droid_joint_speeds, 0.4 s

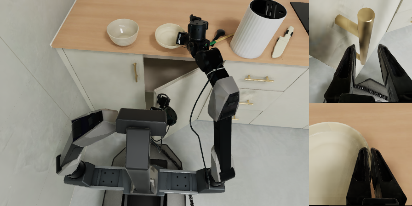R joints 22 124 -134 28 -13 14, 532 -153 277, 94 17 -31, 11 -98 -19, 8. L joints -70 121 -81 5 39 -34, 258 -85 62, 78 -30 -55, -35 -94 1, 30. Camera -172 -39 797, 53 1 -85, 5 -100 2

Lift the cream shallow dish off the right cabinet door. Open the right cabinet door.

[0.00, 0.00, 0.00, 0.00, 0.00, 0.00, 1.00, 0.03, -0.27, 0.24, -0.03, -0.42, 0.37, 0.65]
